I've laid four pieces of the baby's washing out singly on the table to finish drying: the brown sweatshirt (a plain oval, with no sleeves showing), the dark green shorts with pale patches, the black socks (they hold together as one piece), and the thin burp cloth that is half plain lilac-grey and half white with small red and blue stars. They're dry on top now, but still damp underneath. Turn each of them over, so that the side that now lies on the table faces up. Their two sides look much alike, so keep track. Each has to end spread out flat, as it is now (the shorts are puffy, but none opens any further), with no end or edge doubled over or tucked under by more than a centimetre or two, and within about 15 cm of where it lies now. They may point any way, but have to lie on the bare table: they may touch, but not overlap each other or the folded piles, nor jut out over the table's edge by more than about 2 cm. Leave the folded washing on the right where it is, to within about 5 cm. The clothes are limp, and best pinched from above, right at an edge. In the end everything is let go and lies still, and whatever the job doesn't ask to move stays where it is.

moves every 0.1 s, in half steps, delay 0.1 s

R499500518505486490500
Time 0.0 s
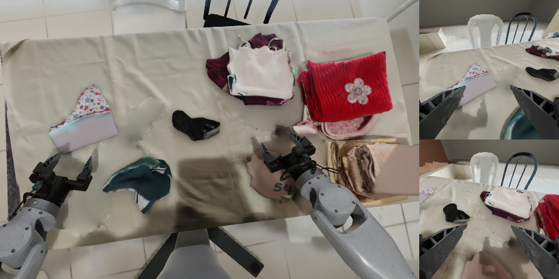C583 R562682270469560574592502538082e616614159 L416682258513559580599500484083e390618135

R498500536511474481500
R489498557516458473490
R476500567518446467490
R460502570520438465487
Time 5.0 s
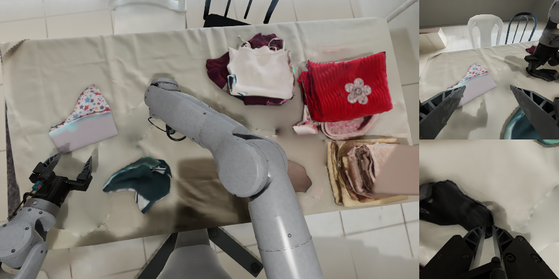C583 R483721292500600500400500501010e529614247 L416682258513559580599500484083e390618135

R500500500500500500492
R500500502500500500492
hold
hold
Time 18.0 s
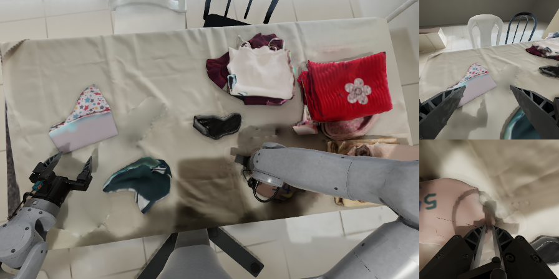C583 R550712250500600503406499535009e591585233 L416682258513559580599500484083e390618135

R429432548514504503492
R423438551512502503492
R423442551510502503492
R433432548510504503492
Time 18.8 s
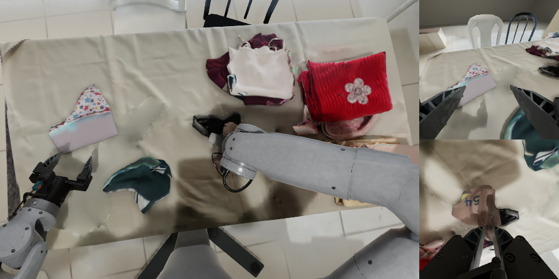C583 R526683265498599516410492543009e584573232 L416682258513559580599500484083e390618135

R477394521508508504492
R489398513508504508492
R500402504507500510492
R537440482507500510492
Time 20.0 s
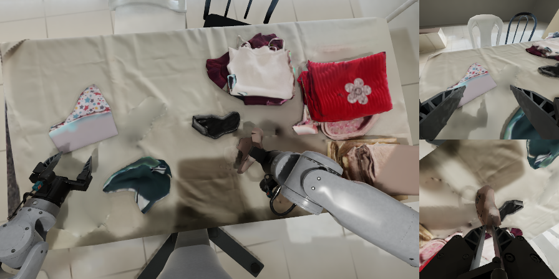C583 R549672255488596525413478544009e616597192 L416682258513559580599500484083e390618135

R589524445511506523492e431754278
R620548433507512520492e406664264
R625564425503514518492e399580286
R598574432501514516492
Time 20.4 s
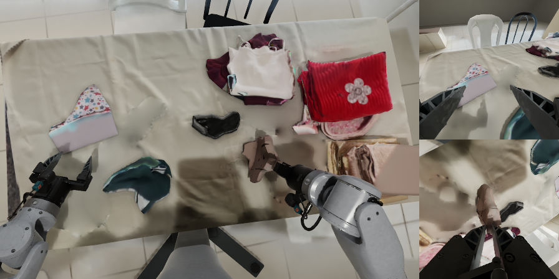C583 R564677246476592532415464538009e608637159 L416682258513559580599500484083e390618135

R579576447503508514493
R571576454503506516493e463466420
R571574456505506514492e510408438
R582580443499502512493e531382456
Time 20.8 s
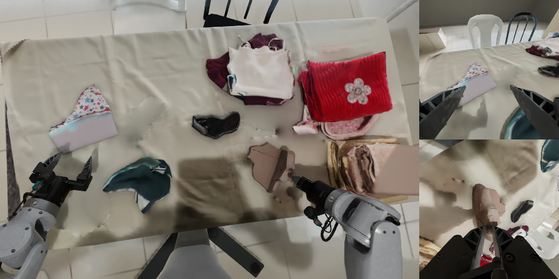C583 R579690238468587538421454540009e595639138 L416682258513559580599500484083e390618135

R592586433499502512493e524408471
R602584428497506512493e517436485
R604578428495510514493e516456499
R594564437493510512493
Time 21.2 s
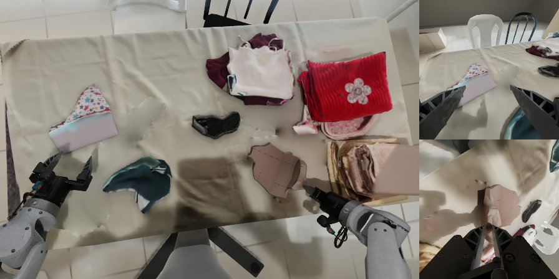C583 R595704229462583540426446541009e599626133 L416682258513559580599500484083e390618135

R575548454494508508493
R552530475496504506493e536460530
R539522482496502504493e540450534
R519514485
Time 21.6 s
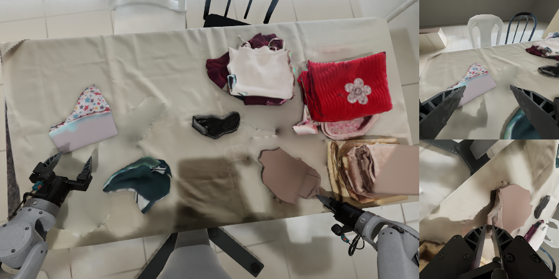C583 R609712221459582540432443546009e603620136 L416682258513559580599500484083e390618135

R506506492
hold
hold
hold
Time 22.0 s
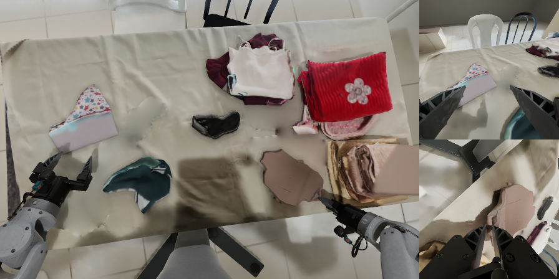C583 R611714219458583538432444547009e606617138 L416682258513559580599500484083e390618135

hold
R500498502500500500522
R500500502500500500522
R500500502500500500515
hold
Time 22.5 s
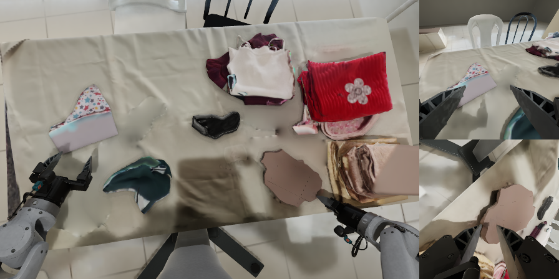C583 R611714219458582538432444547028e606617138 L416682258513559580599500484083e390618135

hold
hold
hold
R508482492 L493502510497510514495
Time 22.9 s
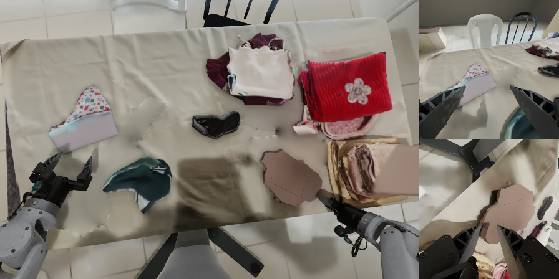C583 R611714219458583538432444547029e606616138 L416682258513559580599500484083e390617136

R517466485 L485502521494518528495
R519442481e502434492 L472504536491532544489
R517424479e502414492 L463508544487540553491e466482572
R518424475498500498500 L449512547485546557486e469480582
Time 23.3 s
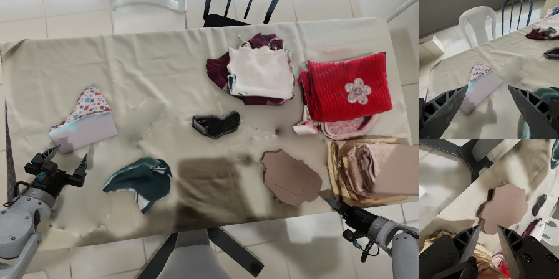C583 R614704218458582540432443547029e605610137 L412683263512567574591522466072e385614144

R518428475 L443512553487550557489
R505446490e494436500 L433520550485552557485
R492462504498498498500e505434516 L435526544483554553490
R488486495496496500500 L433532540481556551486
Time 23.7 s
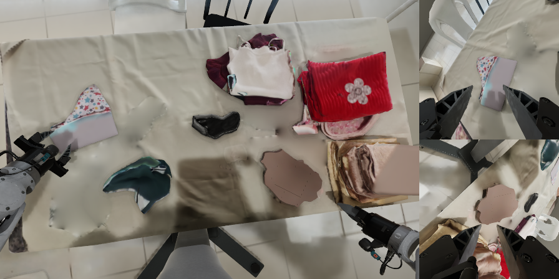C583 R616691216459582540433443547029e604598135 L400687272507578562556548433054e380609161

R496496496 L434534536479558549490
Re509466521 L434536530479558547485
Re510458529 L437540522477560545490
R498504492 L445544511476562541491e517464587
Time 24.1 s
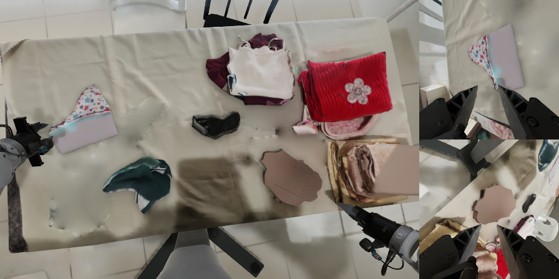C583 R615690216459582540432443546029e605592138 L386694279501588548502548412035e380603179

R498502496 L451544507474562538495e523464588
Re508468527 L456538499474564538500
Re510460533 L468538494474566533500
R498504494 L483542479474562527500
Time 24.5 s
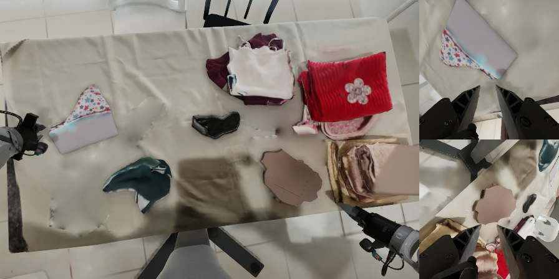C583 R615690216459582540432443547029e606588141 L377703280495595531449525418029e384597194

L493538476474558525500
L504530474479546517500e523484543
Re506472526 L509522479483536511500e520482535
Re507474524 L503508486492520508500
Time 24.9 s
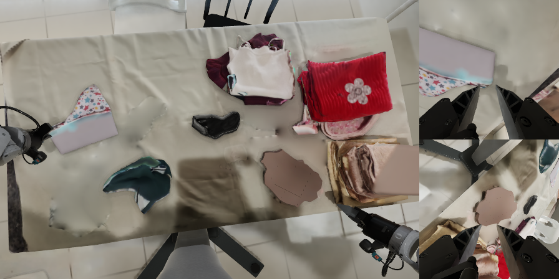C583 R615690216458582539432443547029e607586143 L376710275491598518419503441029e388596203

R500504494 L502502498
hold
hold
hold
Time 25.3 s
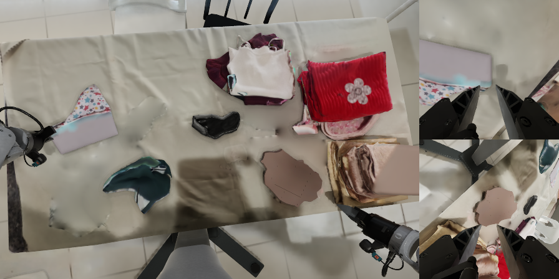C583 R615690215458582539432444547029e607583145 L377710274490598517416501446029e389595205

hold
hold
hold
hold
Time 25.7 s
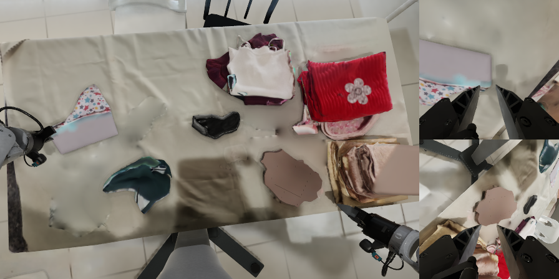C583 R615690215458582539432444547029e607583146 L377710274490598517416501446029e389595205

L500518500
L500538498
L504548496
L504546498e520516535
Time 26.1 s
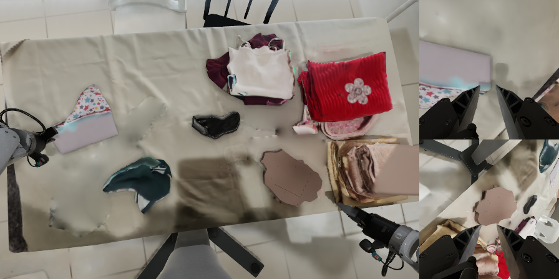C583 R615690216458582539432443547029e607583146 L376715274490598517416501445029e390597207

L504536500e522508535
L498528496
L500520498
L500514498
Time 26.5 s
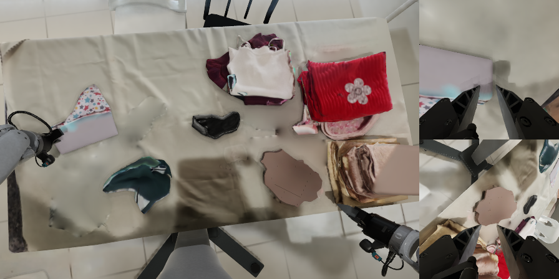C583 R615690216458582539432443547029e607583146 L377722274490598517416501446029e393599212

L502510500
L504508502e517496521
L504504502e515494519
L500500500
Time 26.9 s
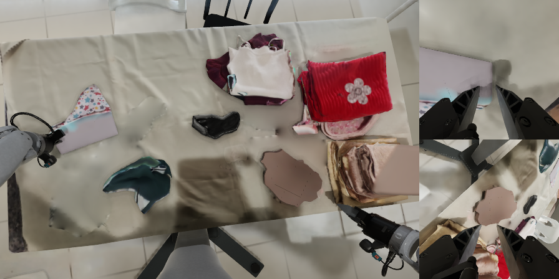C583 R615690216458582539432443547029e607583146 L377724274490598517416501445029e394600214

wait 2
L502502500
L502504500
L502504500498500500471
L500502500498500500471e508498508
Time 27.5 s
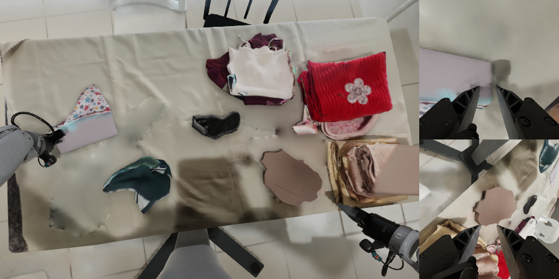C583 R615690216458582539432443547029e607583146 L377724274489598517416500446022e395599215

L500504496498500500485
L502502496500500500492
L502502498500500500492
L500502498500500500492
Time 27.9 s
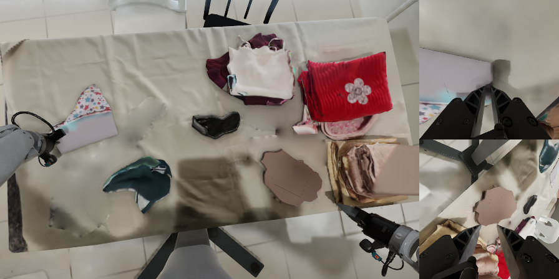C583 R615690216458582539432443547029e607583146 L377724274489598517416500446008e396599216

hold
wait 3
L498478498
L494454498500500504492
L476424503502504506492
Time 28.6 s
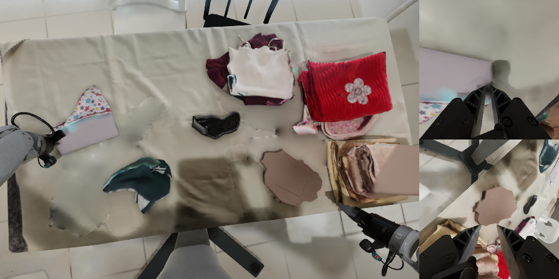C583 R615690216458582539432443547029e607583146 L377722273489598516416499446008e395597214

L466410504504510506492
L436412500506514506492
L418418495506516506492
L418412493504516506492
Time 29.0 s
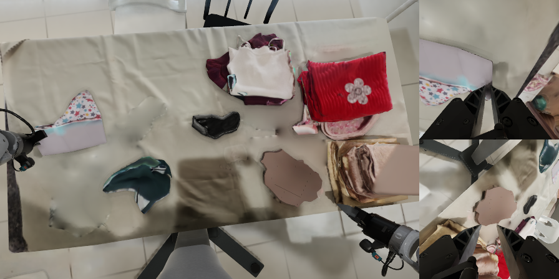C583 R615690216458582539432443547029e607583146 L368706272486597518411496455008e392587206

L432400498504520506492
L446388503506520506492
L456384501506518506492
L478382507504514506493e516438467
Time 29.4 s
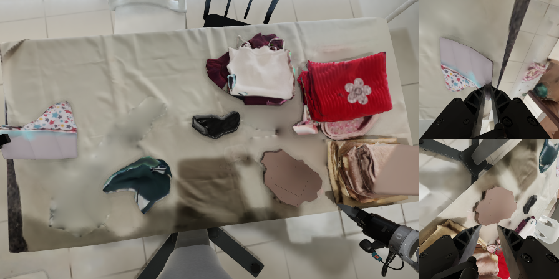C583 R615690216458582539432443547029e607583146 L355687270485597521405491469008e390579197

L492380508502510508493e527430478
L523404515501506512493
L551436521501502514493
L577480523497502512493
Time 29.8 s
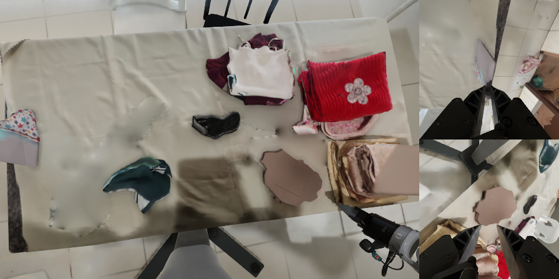C583 R615690216458582539432443547029e607583146 L356668271479596521405485474008e394568193

L588506529499504510493e544468541
L593536526497504510493e543482555
L589550523495502512493
L589568523495504510493
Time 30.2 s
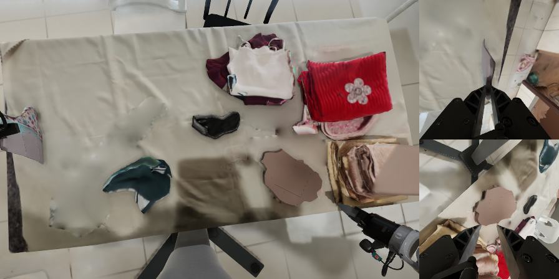C583 R615690216458582539432443547029e607583146 L373671275472594520406478474008e402563201

L585576521497504510493
L585580519495502510493
L589578519495502510493
L595566526497504510493
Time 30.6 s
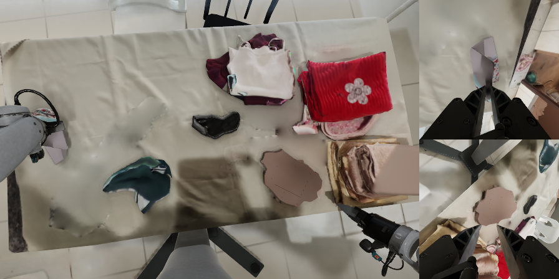C583 R615690216458582539432443547029e607583146 L390686280465592518408470475007e410568215

L601556526495504510493
L606544530497504510493
L610538533497504510493
L606546530497504510493
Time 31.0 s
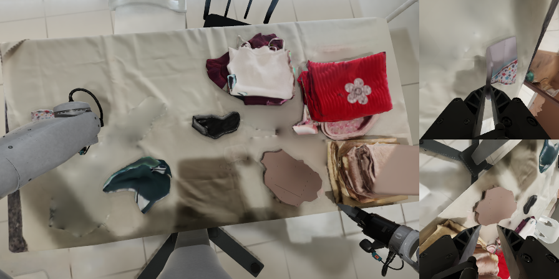C583 R615690216458582539432443547029e607583146 L410697284458590516410463476007e422577229

L604556532498506508493
L601562526496506508493
L599562528496504508493
L591556523496504506493
